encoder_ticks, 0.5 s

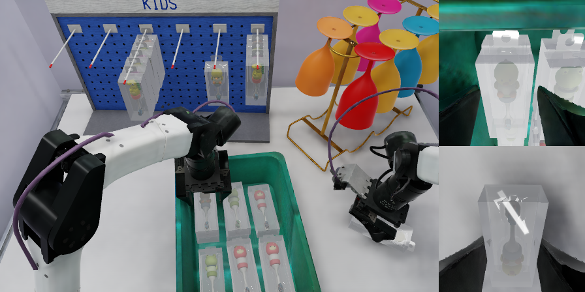R joints -5 92 50 -44 -13 -64, 256 -318 28, 10 21 -97, 87 -49 -2, 48. L joints -37 114 87 -53 -9 -43, 308 69 64, 24 3 -97, 11 -99 0, 66. Camera -122 -4 751, 65 5 -76, 2 -100 -4
1993,3092,2618,1544,1900,1317,48,1627,3347,3042,1447,1942,1559,66

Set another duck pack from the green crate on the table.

1993,3092,2618,1544,1900,1317,35,1626,3347,3022,1459,1944,1564,66
